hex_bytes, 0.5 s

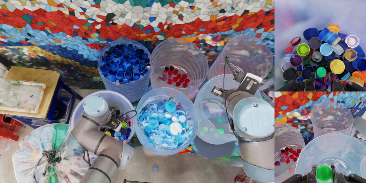R 336 620 246, 28 82 50, 88 0 -48, 29. L -145 885 187, -1 100 0, -53 -1 -85, 29. Camera 1005, 0 92 38, 100 0 0

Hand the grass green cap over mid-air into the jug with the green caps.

8329028FE800800800FFD8007FC7FB800800800A94
